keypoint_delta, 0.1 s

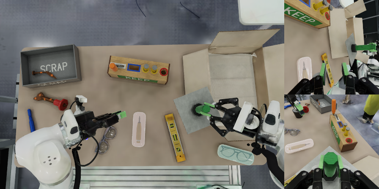R 214 651 22, -80 49 35, 40 -1 92, 29. L -90 709 5, 82 46 34, 51 -86 -7, 37. Camera 904, -1 99 11, 100 1 0

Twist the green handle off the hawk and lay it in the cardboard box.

R476494488509496526487497474 L499514484508474499514487499
